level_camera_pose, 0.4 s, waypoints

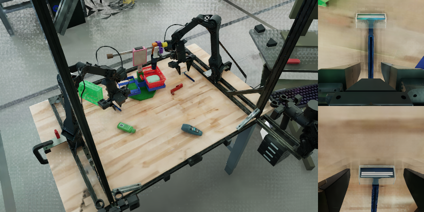R 163 1020 1230, 19 93 -31, 85 0 52, 64. L -239 1017 916, 9 99 -8, 73 -1 69, 35. Camera 1036, 0 74 67, 100 0 0
R541755558519593469585500552064 L440754479509599492573499569035

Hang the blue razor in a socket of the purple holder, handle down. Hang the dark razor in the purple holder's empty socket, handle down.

R541755558519593468585500552000 L440755479509599492572499569000
